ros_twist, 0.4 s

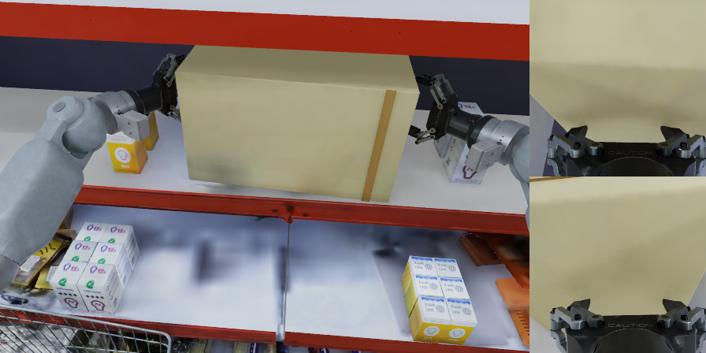R 753 -297 511, 82 57 -6, 8 -1 100, 100. L 829 130 513, 76 -65 -7, -8 1 -100, 101. Camera 2 11 913, 77 -3 -63, -2 -100 2

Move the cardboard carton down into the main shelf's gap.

right_twist: {linear: {x: -0.006, y: 0.053, z: 0.011}, angular: {x: 0.00, y: -0.03, z: 0.08}}
right_gripper: {position: 0.101}
left_twist: {linear: {x: -0.005, y: -0.018, z: 0.003}, angular: {x: 0.00, y: -0.01, z: -0.02}}
left_gripper: {position: 0.101}
